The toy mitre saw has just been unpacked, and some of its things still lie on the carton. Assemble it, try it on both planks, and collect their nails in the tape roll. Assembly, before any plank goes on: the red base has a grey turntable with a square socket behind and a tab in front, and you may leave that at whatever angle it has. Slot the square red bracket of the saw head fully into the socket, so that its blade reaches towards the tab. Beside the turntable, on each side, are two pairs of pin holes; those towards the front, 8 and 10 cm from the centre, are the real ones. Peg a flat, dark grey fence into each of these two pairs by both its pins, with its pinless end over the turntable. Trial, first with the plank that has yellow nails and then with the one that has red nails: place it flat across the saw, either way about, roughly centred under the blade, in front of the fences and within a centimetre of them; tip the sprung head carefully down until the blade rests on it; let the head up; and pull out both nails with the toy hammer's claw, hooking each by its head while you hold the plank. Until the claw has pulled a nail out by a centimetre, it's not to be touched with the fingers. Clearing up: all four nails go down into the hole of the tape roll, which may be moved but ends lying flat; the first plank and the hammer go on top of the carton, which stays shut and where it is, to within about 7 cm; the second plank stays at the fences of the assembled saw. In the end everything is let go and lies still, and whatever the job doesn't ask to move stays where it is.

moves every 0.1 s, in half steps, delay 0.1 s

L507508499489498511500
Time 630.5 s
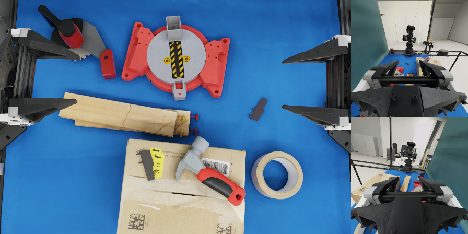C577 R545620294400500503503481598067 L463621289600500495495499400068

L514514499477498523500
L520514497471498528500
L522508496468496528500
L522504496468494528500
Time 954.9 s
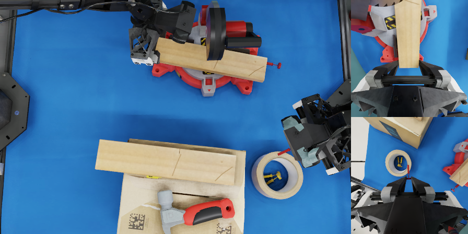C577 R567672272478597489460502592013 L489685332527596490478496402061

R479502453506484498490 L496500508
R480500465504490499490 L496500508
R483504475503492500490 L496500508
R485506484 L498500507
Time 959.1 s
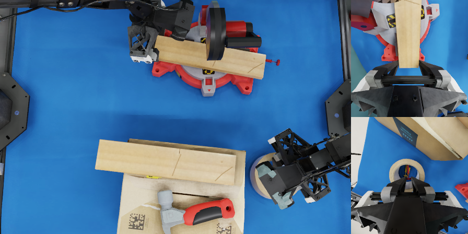C577 R561687262481598490451499587013 L488685333527596491479496402061

R512508506502498496514
R512508506502498496507
R512508506
R512508506
R512508506
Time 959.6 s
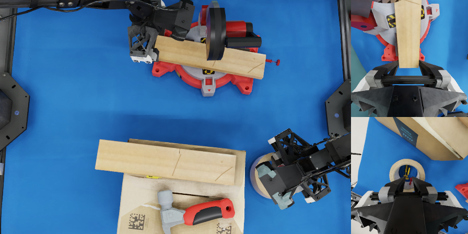C577 R561687262481598490451499587020 L488685333527596491479496402061

R512508506
R512508506
R509506505
R507504505
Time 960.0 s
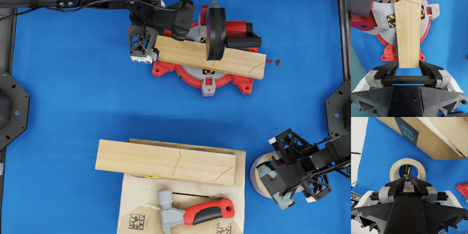C577 R562687262482598491450499587020 L488685333527596491479496402061

R504504502
R502502503
R502502503
R502502503
R502502503
R502502503
R502502503
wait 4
R502476499
R500452500
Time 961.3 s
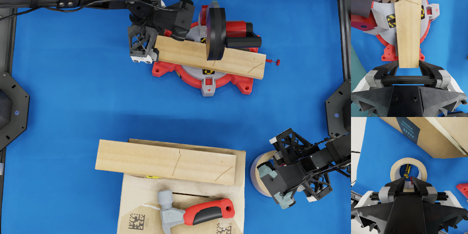C577 R563687262483598491450499586020 L488685333527596491479496402061

R496434501
R490424500497502505500
R491428527495512509500
R492434555491520512500
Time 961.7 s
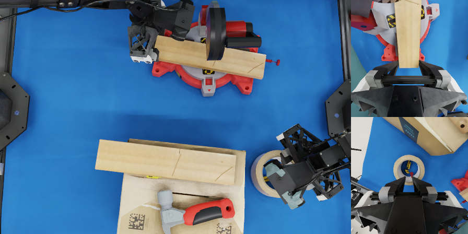C577 R565677264484598491450499587020 L488685333527596491479496402061

R494452573490524513513
R502472580489526511513
R507484581490526510507
R505490555492520506500
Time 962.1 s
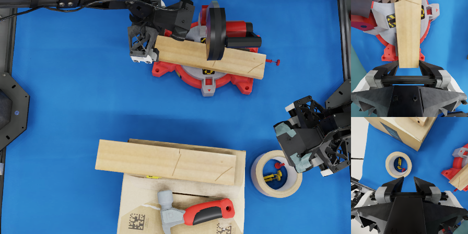C577 R565671278475596489462501593032 L488685333527596491479496402061

R505496555492522506500
R507498563492522509500
R506498579491528512500
R503498556493524508500
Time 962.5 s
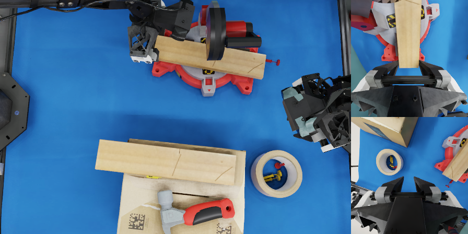C577 R567671289470595488474504596032 L488685333527596491479496402061

R505500555493524508500
R508502562492522509500
R510504581490530510500
R504502558493526508500
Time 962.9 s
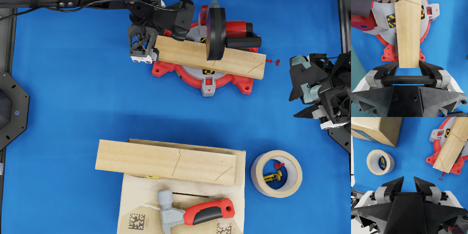C577 R569671301464593489486506599032 L488685333527596491479496402061

R503504556493524508500
R503504562493522511500
R506506582491532512500
R503504559493524508500
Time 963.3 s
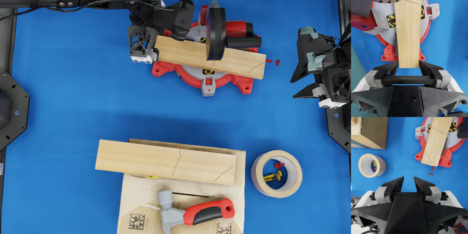C577 R571672312457590492499509600032 L488685333527596491479496402061

R499508554493522508500
R494510553493518511500
R494510563493522511500
R492506557495520509500
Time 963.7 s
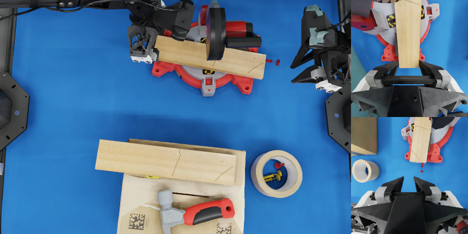C577 R572675320453588493509513599032 L488685333527596491479496402061

R490500549496516508500
R487502538498512507500
R485504530499508506500
R483506524501506504500
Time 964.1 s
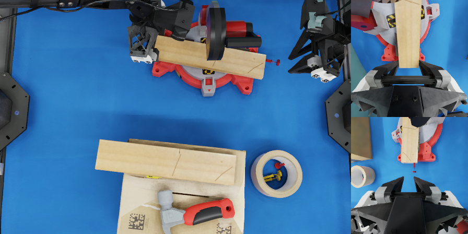C577 R571678325451587493515516598032 L488685333527596491479496402061

R483504521501506504500
R483502521501506504500
R485502520501506504500
R484504518501504504500
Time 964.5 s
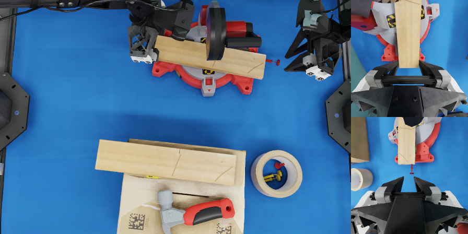C577 R570680327450587494518517597032 L488685333527596491479496402061

R487500516
R490494513
R490492510
R490492510
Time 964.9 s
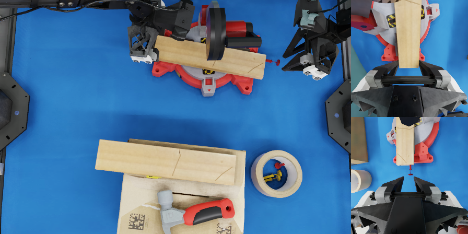C577 R569681328450586495518517597032 L488685333527596491479496402061

R490492510
R490490510
R490490510
R492492509
R492492509
R492492509
R492492509
R492492509
R493494508
R495496504
R497498502
hold
